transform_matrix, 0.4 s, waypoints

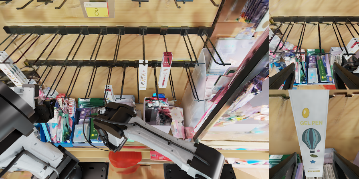R 375 143 311, 100 0 -10, 0 -100 0, 60. L 240 348 557, 89 2 -46, 2 -100 0, 63. Camera -82 -1 1051, 61 2 -79, 2 -100 -1
right matrix: 0.098 -0.002 0.995 0.375 -0.005 -1.000 -0.001 0.143 0.995 -0.005 -0.098 0.311; gripper: 0.060
left matrix: 0.463 0.018 0.886 0.240 0.006 -1.000 0.017 0.348 0.887 -0.003 -0.463 0.557; gripper: 0.063

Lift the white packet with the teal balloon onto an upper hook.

right matrix: 0.107 0.001 0.994 0.373 0.006 -1.000 0.000 0.142 0.994 0.006 -0.107 0.306; gripper: 0.062
left matrix: 0.464 0.016 0.886 0.240 0.005 -1.000 0.016 0.348 0.886 -0.003 -0.464 0.558; gripper: 0.062
